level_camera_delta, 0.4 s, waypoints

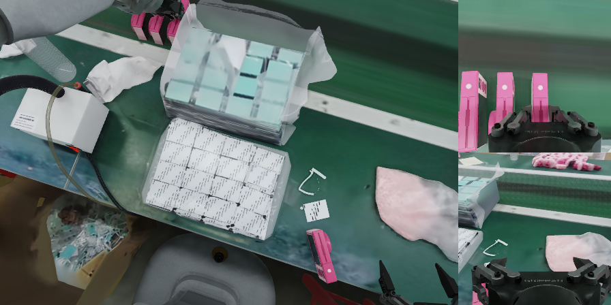R 333 587 -79, 4 58 81, 100 1 -6, 102. L -141 699 535, 20 91 37, 96 -10 -27, 26. Camera 755, -1 98 22, 100 1 0

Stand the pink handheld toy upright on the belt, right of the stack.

L500500500499500501511
